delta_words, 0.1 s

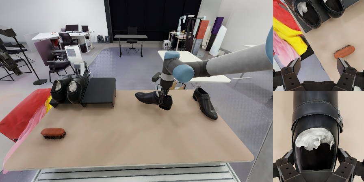R 184 462 555, 0 100 -1, 53 0 85, 75. L -545 215 448, 1 99 15, 87 6 -49, 66. Camera 573, 1 59 81, 100 -1 0

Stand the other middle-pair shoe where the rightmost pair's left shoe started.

R right 4 up 6 away 2 ccw 1 close 40 L right 0 close 1
